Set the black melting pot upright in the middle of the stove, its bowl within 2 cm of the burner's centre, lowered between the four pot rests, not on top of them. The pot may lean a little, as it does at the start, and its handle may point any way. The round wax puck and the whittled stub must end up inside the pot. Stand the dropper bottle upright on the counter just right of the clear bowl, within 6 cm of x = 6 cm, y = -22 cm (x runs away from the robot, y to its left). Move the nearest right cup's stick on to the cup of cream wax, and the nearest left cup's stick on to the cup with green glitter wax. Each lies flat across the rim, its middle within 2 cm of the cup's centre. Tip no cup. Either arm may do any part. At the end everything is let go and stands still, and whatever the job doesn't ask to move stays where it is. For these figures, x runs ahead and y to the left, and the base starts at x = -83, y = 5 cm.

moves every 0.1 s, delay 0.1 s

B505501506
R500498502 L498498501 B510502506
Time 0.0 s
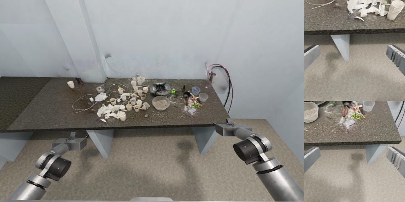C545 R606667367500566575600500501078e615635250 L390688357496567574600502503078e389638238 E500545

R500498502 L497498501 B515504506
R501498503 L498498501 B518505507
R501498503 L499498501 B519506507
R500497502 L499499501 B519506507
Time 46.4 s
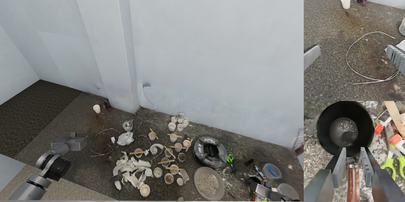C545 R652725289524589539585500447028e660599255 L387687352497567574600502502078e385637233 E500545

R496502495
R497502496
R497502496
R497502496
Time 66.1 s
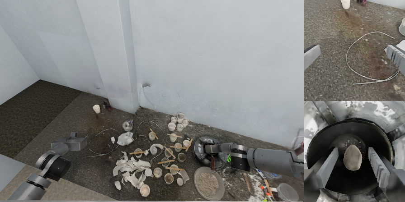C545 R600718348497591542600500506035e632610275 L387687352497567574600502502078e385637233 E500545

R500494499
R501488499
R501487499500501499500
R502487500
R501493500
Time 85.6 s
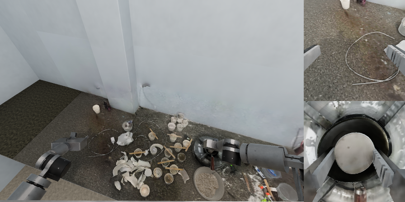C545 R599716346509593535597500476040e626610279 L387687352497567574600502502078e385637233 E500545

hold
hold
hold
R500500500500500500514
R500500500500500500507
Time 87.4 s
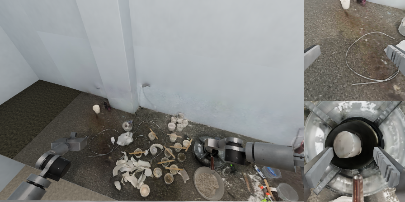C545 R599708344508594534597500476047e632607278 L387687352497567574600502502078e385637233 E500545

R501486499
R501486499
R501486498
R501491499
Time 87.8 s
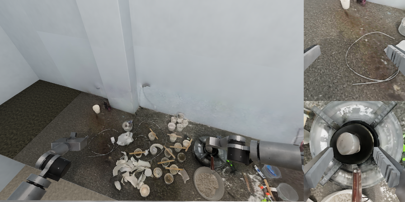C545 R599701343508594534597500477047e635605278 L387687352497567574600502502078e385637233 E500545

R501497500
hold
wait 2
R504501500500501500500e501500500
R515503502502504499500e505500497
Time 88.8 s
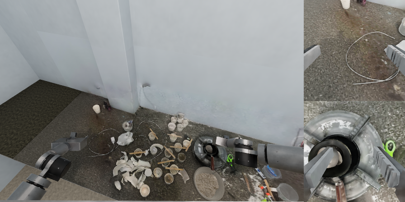C545 R616703345518588543593499464047e642604273 L387687352497567574600502502078e385637233 E500545

R557508493511507495500e521500477
R556508487510505496500e522498476
R553508482508502497500e522497475
R548508478506501497500e520496476
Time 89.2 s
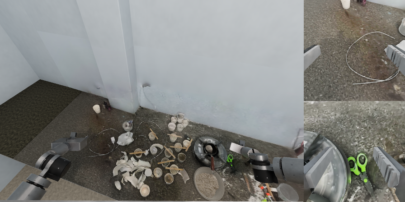C545 R640706340526580555590500456047e651604263 L387687352497567574600502502078e385637233 E500545

R543509473505500497500e518495477
R536509470503499499500e517493479
R531508470e515492481
R524507473499498499500e511494484
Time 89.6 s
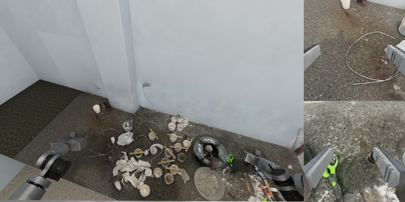C545 R656709329528576559590501456047e658602254 L387687353497567574600502502078e385637233 E500545

R516506478e508495488
R510504487e505497494
R504501496e502499498
R501500499
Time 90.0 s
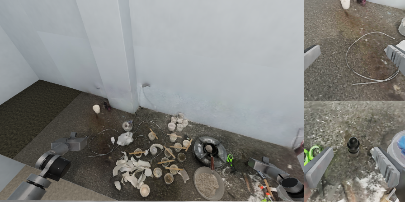C545 R660711323528576558590500457047e660600251 L387687352497567574600502502078e385637233 E500545

hold
hold
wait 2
R500502502e499502501
R501509506501499501500e494506504
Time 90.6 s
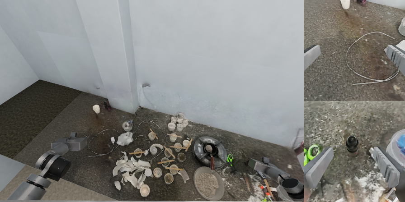C545 R661711322528576558590499457047e659601251 L387687352497567574600502502078e385637233 E500545

R502517510e489512507
R501521512e484517509
R501523512500499501500e481518510
R502523511e480518509
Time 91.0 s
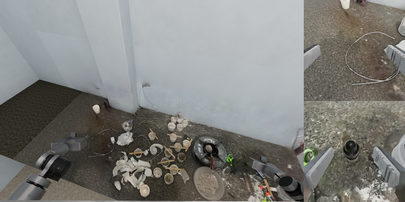C545 R663720328526576560590502457047e654606254 L387687352497567574600502502078e385637233 E500545

R502519509499498499500e480516508
R501514506e484512506
R500508504e490508504
R499504502e495503502
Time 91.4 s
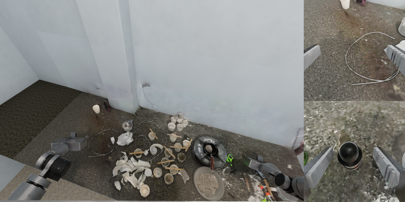C545 R664725331526576560591501459047e648611256 L387687352497567574600502502078e385637233 E500545

hold
hold
hold
hold
R500500500500501500460
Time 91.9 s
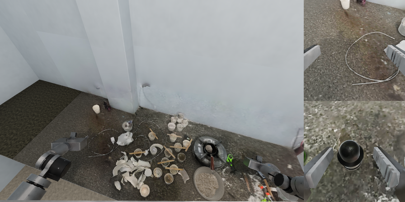C545 R664726331526576559591501459047e647612257 L387687352497567574600502502078e385637233 E500545

R500500500500501500460
R500500500500500500475
R500500500499500500479
R500500500500500500479
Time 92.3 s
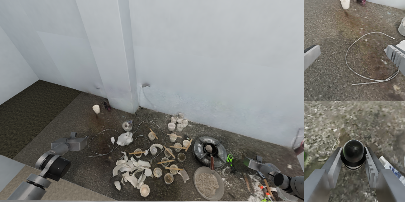C545 R664726330526576559591501459022e647612257 L387687352497567574600502502078e385637233 E500545

R500500500500500500479
R500494500
R501488500
R501486500
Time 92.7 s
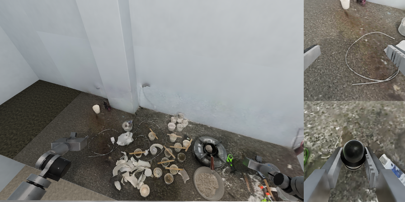C545 R663725330526577558591500459022e649610257 L387687352497567574600502502078e385637233 E500545

R502486500
R502486501
R502488501
R502487500
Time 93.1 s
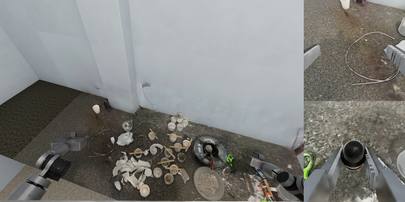C545 R663719330526577559591501459022e654605257 L387687352497567574600502502078e385637233 E500545

R501486500
R501486500
R502487500
R502486501
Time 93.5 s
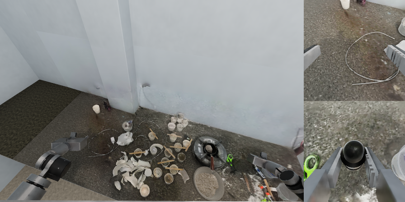C545 R664713330526577559591501459022e658600256 L387687352497567574600502502078e385637233 E500545

R501488501
R501488500
R501487500
R501486501
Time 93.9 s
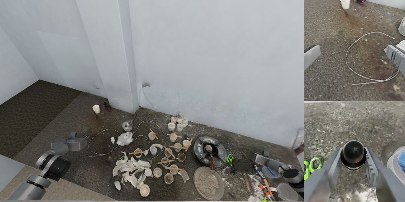C545 R664707331526577559591501459022e661596255 L387687352497567574600502502078e385637233 E500545

R501486500500501499490
R501486500
R500488500
R501493501
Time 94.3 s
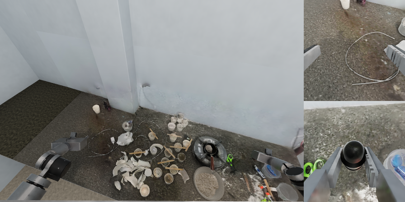C545 R664701331527577558591500458022e663593255 L387687352497567574600502502078e385637233 E500545

hold
hold
hold
R496504495499499500490e500502499
R486513482498497498490e498508496
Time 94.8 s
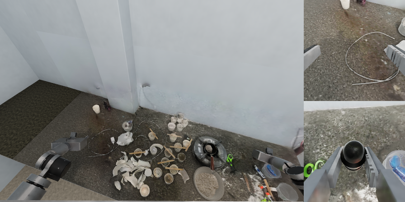C545 R664701330527577558591500458022e663593254 L387687352497567574600502502078e385637233 E500545

R473523465497494496490e495516491
R460528450497491496490e492522485
R449528438498490498490e491526479
R442523430499491499490e489528474
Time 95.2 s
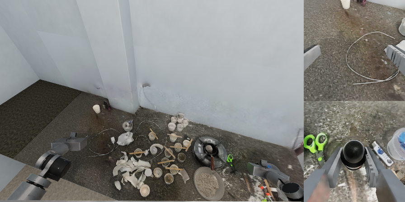C545 R648712310524577558595493470022e661601247 L387687352497567574600502502078e385637233 E500545

R440515426499492500490e488527470
R441506425500494503490e488523466
R448495434502496504490e489519466
R458490445502498504490e490514469
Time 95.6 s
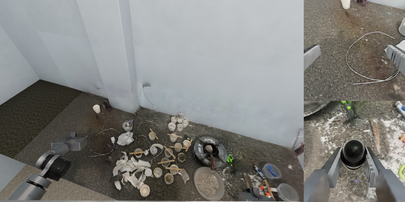C545 R626715283518577561597495478022e656610237 L387687352497567574600502502078e385637233 E500545

R470489459501500503490e492509475
R483492475501501502490e495505484
R494497491e498502494
R499500498
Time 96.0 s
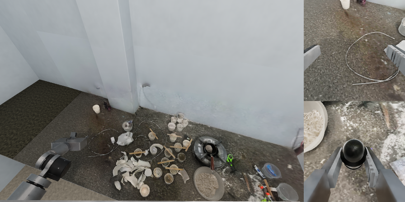C545 R614711268514577563598500478022e653614227 L387687353497567574600502502078e385637233 E500545

hold
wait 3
R500505500e498502501
R499517499e492507502
R499529498e486513503
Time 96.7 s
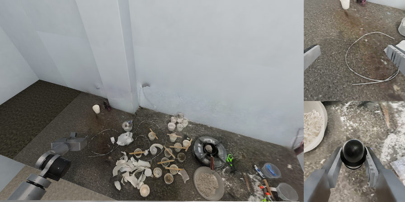C545 R614714268515576563598500478022e651615228 L387687352497567574600502502078e385637233 E500545

R500533499e483514504
R499529501e484513503
R499519502e489508502
R499507501e496503501
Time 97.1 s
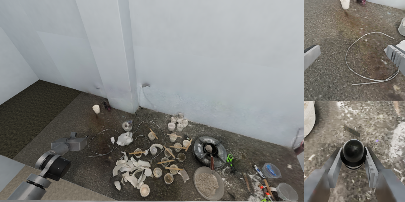C545 R614725268514576563598500478022e646620229 L387687352497567574600502502078e385637233 E500545

hold
hold
hold
hold
R500500500499500500529
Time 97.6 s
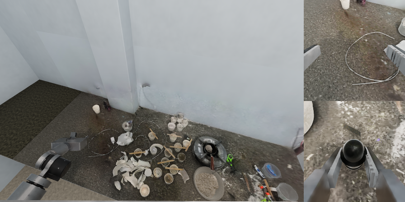C545 R614726268514576563598500478022e645621229 L387687352497567574600502502078e385637233 E500545

R500501500499500500529
R500501500500500500517
hold
hold
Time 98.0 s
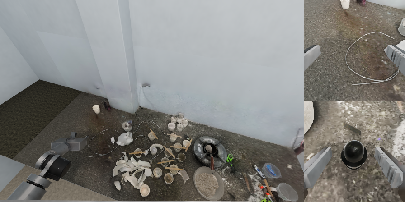C545 R614726268514577563598500478050e645620229 L387687352497567574600502502078e385637233 E500545

hold
R500494498
R500489496
R500488495
R499487495
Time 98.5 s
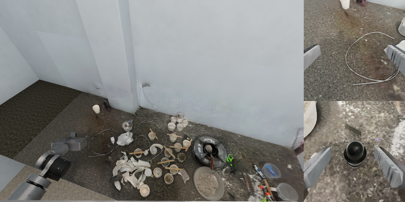C545 R613722267514577562598500478050e647619228 L387687352497567574600502502078e385637233 E500545

R500487495
R501490496
R500490496
R499488495
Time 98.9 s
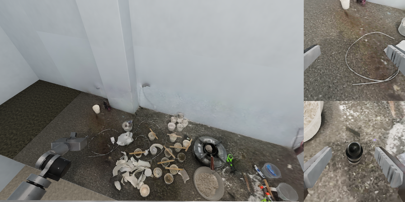C545 R613717265514577562598500478050e649617227 L387687352497567574600502502078e385637233 E500545

R500488495
R500488495
R500488495
R500490496
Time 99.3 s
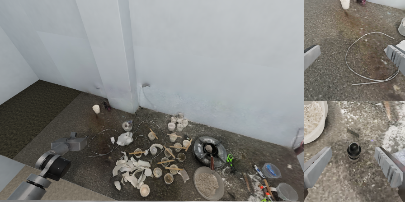C545 R613712263514577562598500478050e652615225 L387687352497567574600502502078e385637233 E500545

R500495498
hold
hold
hold
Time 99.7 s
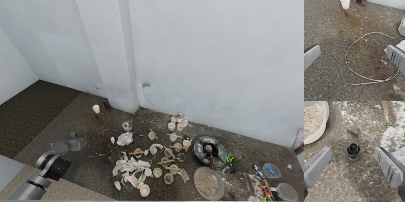C545 R613711262514577562598500478050e652614225 L387687352497567574600502502078e385637233 E500545

hold
hold
hold
hold
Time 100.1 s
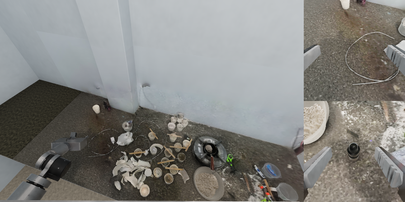C545 R613711262514577562598500478050e652614225 L387687352497567574600502502078e385637233 E500545

hold
hold
hold
hold
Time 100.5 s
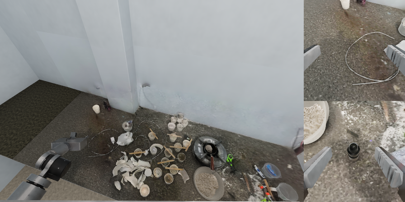C545 R613711262514577562598500478050e652614225 L387687352497567574600502502078e385637233 E500545

hold
hold
hold
hold
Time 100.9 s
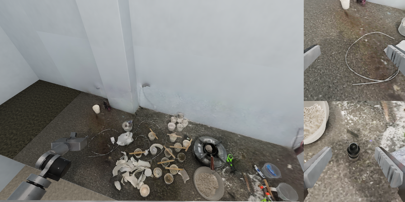C545 R613711262514577562598500478050e652614225 L387687352497567574600502502078e385637233 E500545

done
